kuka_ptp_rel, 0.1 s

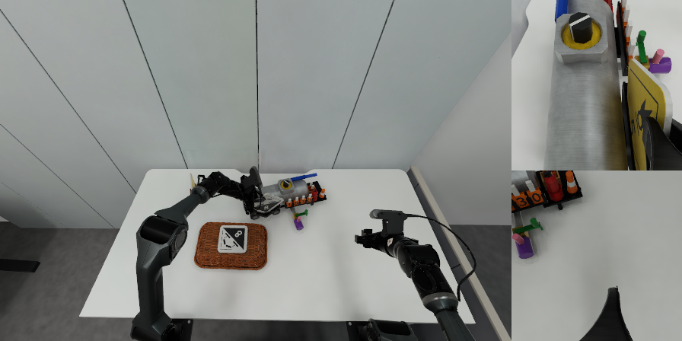R joints -4 53 -37 -7 39 4, 252 -331 256, 62 -5 -78, -7 -100 0, 60. L joints -19 121 -89 -54 48 88, 433 20 182, 19 -69 -70, -97 -25 -1, 4. Camera -60 24 955, 63 2 -77, 1 -100 -2

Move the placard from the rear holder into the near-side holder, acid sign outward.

R: GRIP(59.6)
L: PTP_REL {A1 0.00, A2 0.08, A3 0.10, A4 -0.10, A5 -0.09, A6 0.14}
L: GRIP(0.0)
